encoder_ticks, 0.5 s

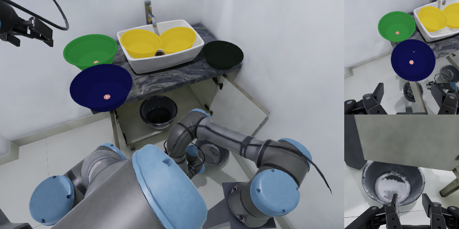R joints -46 -206 -78 50 125 -56, 349 54 293, -4 76 -65, 94 25 24, 49. L joints -46 -54 -109 -86 72 41, 374 369 1237, 49 1 -87, 0 -100 -1, 88. Camera -108 4 1555, 58 -4 -82, -4 -100 3
1523,-292,1158,2614,3468,1414,49,1530,1436,810,1073,2865,2514,88

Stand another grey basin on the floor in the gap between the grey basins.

1519,-193,1022,2735,3255,1555,48,1530,1436,810,1073,2865,2514,88
